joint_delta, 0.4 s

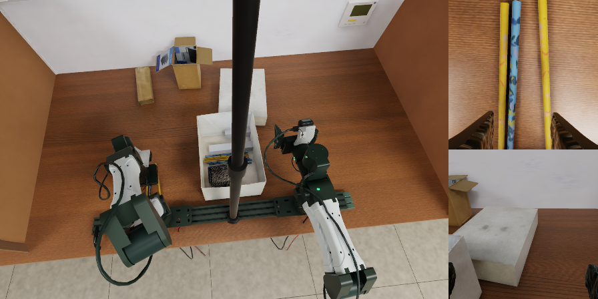R joints 6 0 0 -5 0 4, 240 -217 188, 99 12 -8, 12 -99 -5, 93. L joints 22 57 27 -54 2 19, 135 297 58, 12 1 -99, 6 -100 0, 43. Camera -190 34 890, 46 -3 -89, -9 -100 -2

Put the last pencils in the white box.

L508512459559505519533
